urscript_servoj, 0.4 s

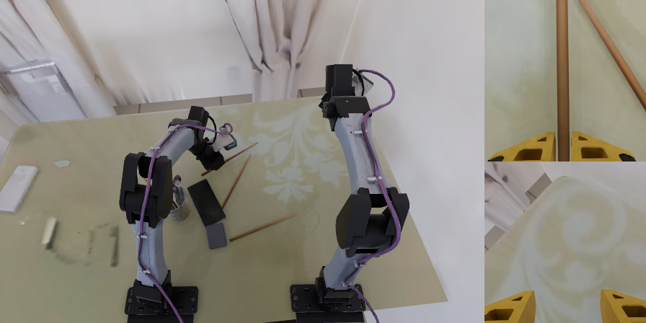R joints 0 102 99 -45 20 38, 475 -288 253, 63 -35 -69, -64 -74 -22, 35. L joints -12 123 92 -50 22 44, 421 78 42, 8 -40 -91, -85 -51 15, 5. Camera -93 -16 915, 51 2 -86, -1 -100 -2
servoj([-0.0004, 1.7743, 1.7274, -0.7822, 0.3526, 0.6632]) # right
rq_move(159) # right
servoj([-0.2072, 2.1391, 1.6094, -0.8669, 0.3837, 0.7634]) # left
rq_move(241) # left

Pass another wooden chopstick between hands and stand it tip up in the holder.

servoj([0.1007, 1.7177, 1.7421, -0.8274, 0.2382, 0.7228]) # right
rq_move(156) # right
servoj([-0.1413, 2.0302, 1.6739, -0.9058, 0.5109, 0.8152]) # left
rq_move(255) # left
